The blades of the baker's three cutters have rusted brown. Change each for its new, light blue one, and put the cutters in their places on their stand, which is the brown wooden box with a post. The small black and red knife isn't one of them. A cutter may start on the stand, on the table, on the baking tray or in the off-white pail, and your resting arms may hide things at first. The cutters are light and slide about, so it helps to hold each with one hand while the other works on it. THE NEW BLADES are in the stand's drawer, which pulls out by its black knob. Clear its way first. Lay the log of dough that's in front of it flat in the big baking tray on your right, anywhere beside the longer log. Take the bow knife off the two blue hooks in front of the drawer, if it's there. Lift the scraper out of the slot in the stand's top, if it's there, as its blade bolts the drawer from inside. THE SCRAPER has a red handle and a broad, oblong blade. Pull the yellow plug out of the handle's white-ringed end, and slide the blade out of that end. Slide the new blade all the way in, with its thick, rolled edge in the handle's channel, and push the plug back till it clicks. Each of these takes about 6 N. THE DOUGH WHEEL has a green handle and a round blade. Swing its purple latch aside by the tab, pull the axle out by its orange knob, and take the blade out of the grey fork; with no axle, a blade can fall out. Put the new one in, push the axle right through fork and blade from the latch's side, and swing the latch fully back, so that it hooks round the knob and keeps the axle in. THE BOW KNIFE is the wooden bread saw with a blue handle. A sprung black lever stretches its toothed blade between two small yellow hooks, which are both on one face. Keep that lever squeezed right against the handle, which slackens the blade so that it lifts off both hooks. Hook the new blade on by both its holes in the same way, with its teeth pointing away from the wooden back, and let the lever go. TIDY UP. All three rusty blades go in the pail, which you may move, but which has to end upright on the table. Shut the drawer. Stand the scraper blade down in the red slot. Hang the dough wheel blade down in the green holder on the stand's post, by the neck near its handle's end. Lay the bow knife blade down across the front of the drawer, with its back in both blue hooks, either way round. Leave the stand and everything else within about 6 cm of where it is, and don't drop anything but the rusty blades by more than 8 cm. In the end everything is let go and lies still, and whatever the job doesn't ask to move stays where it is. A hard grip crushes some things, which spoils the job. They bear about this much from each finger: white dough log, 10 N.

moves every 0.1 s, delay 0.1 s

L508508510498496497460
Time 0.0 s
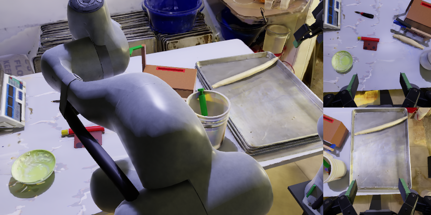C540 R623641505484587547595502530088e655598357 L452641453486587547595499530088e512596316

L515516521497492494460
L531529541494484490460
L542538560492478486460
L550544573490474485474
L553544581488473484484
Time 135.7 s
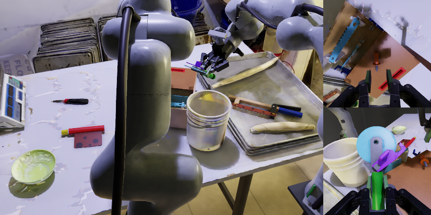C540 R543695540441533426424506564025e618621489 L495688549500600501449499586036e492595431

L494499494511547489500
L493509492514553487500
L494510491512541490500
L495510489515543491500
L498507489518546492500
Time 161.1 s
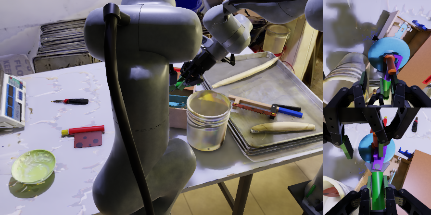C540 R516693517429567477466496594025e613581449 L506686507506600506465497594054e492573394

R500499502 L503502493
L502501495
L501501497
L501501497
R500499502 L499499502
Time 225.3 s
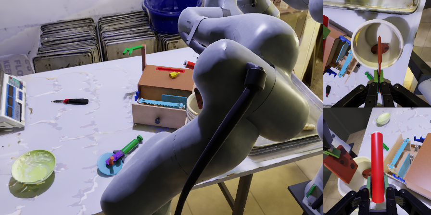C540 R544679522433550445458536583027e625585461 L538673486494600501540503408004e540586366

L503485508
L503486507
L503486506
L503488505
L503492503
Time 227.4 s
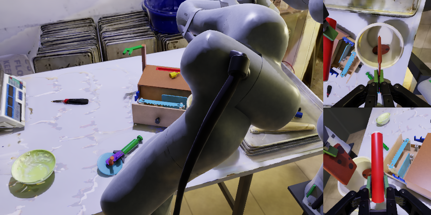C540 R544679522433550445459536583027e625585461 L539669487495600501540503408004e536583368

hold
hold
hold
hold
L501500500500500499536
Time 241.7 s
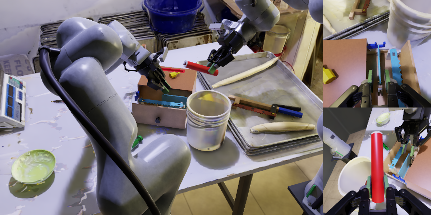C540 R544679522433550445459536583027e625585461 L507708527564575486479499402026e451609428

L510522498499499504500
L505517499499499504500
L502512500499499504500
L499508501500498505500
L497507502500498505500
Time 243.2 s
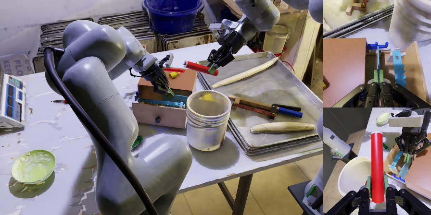C540 R544679522433550445459536583027e625585461 L510715527562577486481498402004e452610430

L498499499
L498499499
L498499499
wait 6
L499500500500500500523
L499500500500500500523
L499500500500500500522
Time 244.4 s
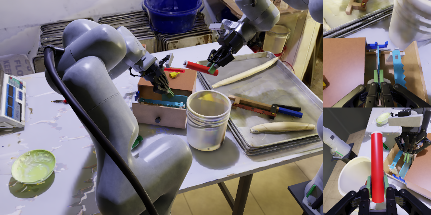C540 R544679522433550445459536583027e625585461 L509714527562577486481497402017e452610430

L503500499500501499509
L507500499
L508501499
L508500500
L506500501
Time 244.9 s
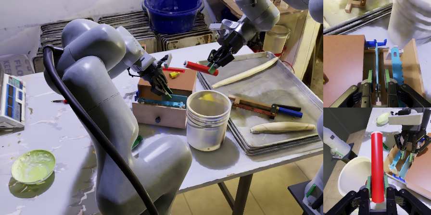C540 R544679522433550445459536583027e625585461 L508714527562578486481497402026e452609429

L504500502
L502501502
L501501502
L494493504
L487485505
L480475507
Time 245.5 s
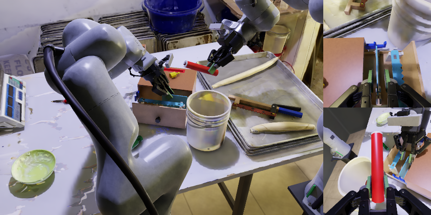C540 R544679522433550445459536583027e625585461 L509714527562577485480497402026e452609429

L474468508
L474467507
L477470506
L485479504
L492487502
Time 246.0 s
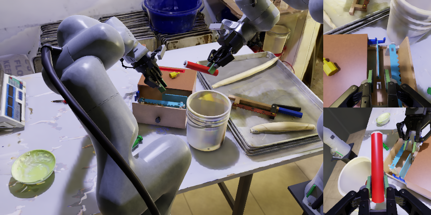C540 R544679522433550445459536583027e625585461 L502705529561578485481497402026e452608428

L497493501
L499495500
L499496500
L499496500
L499496500
L499496500
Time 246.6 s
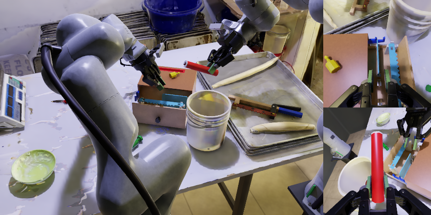C540 R544679522433550445459536583027e625585461 L501704529561577485480497402026e452607427

L499496500
L499497500
hold
hold
hold
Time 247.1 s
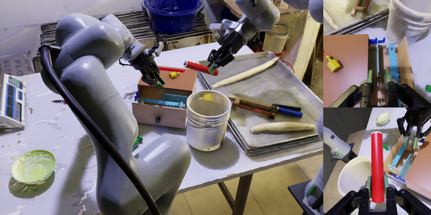C540 R544679522433550445459536583027e625585461 L500703529562577486480498402026e452607427

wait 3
L507508499
L513516499
L517521498
L519525499
L519527500
L518528501
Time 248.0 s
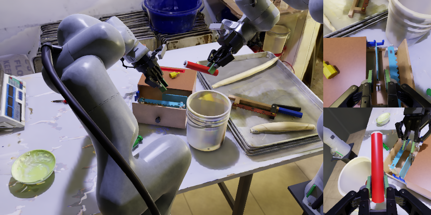C540 R544679522433550445459536583027e625585461 L505706527562577484479497402026e452607428

L516527502
L515526502
L511521503
L507516504
L504512504
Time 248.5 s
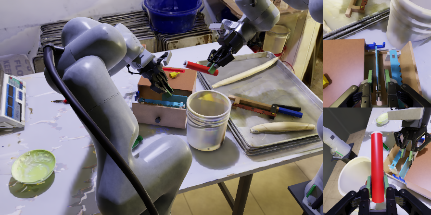C540 R544679522433550445459536583027e625585461 L509712526563576484479497402026e453609429

L503510505
L503509505
L503509504
L503509503
L502507502
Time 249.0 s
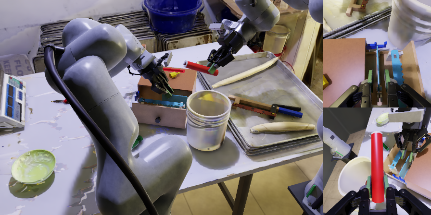C540 R544679522433550445459536583027e625585461 L509713527562577485480497402026e453609430

L501504501501499500474
L500501501501499500474
L499499500500500500476
L499498499500500500492
L499498499
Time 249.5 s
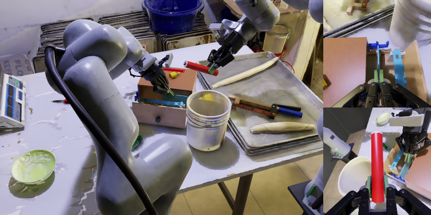C540 R544679522433550445459536583027e625585461 L510715528563577486481498402004e453610430

L499498499
L499498499
L499498499
L499498499
L499498499
L499498499
L499498499
L499498499
L499499499
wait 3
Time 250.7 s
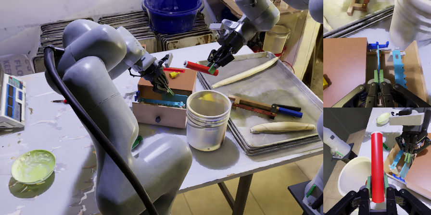C540 R544679522433550445459536583027e625585461 L510714528563576487481498402004e453609429

hold
L499488499
L499475499
L499461499
L499451499
L500444499
L501441499
L501447500
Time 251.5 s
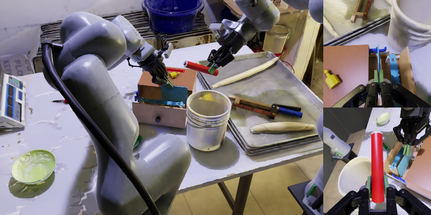C540 R544679522433550445459536583027e625585461 L509701527562577487480499402004e454604426

L502454501
L503464502
L504471503
L504477505499498498497
L505479507499497497497
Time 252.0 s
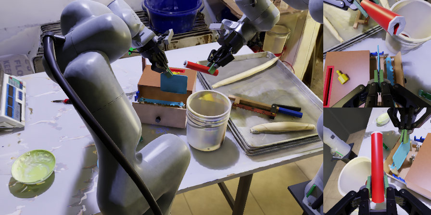C540 R544679522433550445459536583027e625585461 L509687527560579487480499402004e457598422

L507482514499494497497
L508484519499491497497
L509488526500488497497
L511491532501486497497
L514495536501484497497
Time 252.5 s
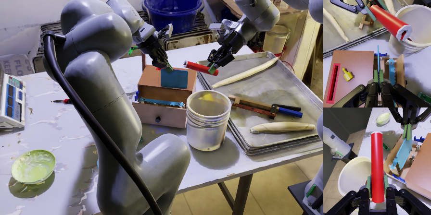C540 R544679522433550445459536583027e625585461 L509684530562578491487498401004e457597422

L515499538501483497497
L513503532501486498497
L511505526501490498497
L509509518500494497497
L507512513500496497497
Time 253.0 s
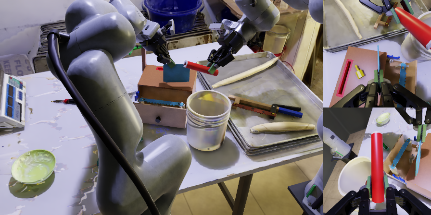C540 R544679522433550445459536583027e625585461 L512684539562579502503500400004e459597423

L506510511500497497497
L506507510500497497497
L507504510500497497497
L507501510500498497497
L507501510500498497497
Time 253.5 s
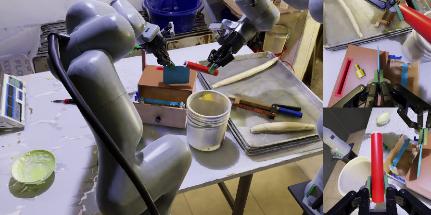C540 R544679522433550445459536583027e625585461 L511687539562578502504500400004e459598424

L507501510500498497497
L506501509500498498497
L504500508
L502499506
L500498504
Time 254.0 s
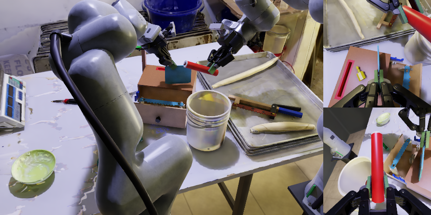C540 R544679522433550445459536583027e625585461 L513687541563577504506500400004e460599425

L499498502
hold
hold
L500500498
L500500498
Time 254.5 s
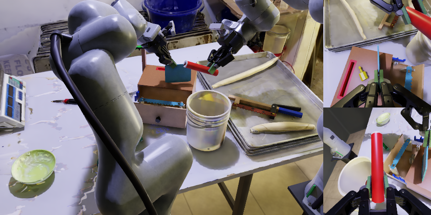C540 R544679522433550445459536583027e625585461 L513687542564577504506500400004e459600426

L500500498
L500500498
L500500498
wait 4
L500501499
L501503499501500502497
L502505499
L502507499501500504497
L501507499501500504497
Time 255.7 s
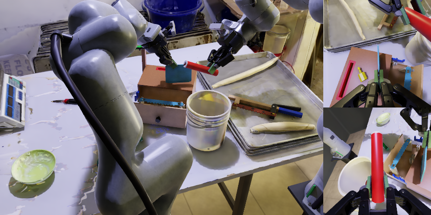C540 R544679522433550445459536583027e625585461 L514687542564577503506500400004e460600426

L500506499501500504497
L498505500501499504497
L497505500501499503497
L496504500502499503497
L496504500502499503497
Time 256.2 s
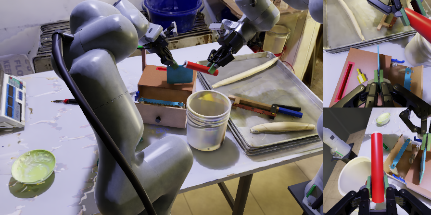C540 R544679522433550445459536583027e625585461 L515688542564577503506499400004e460600426

L497504499501500503514
L497504497501500503505
L497502497501500503505
L498501497500500502493
L498501497
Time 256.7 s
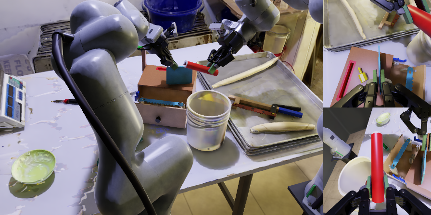C540 R544679522433550445459536583027e625585461 L514688542562578505506501400008e460600426

L498500498
L498500499
hold
hold
hold
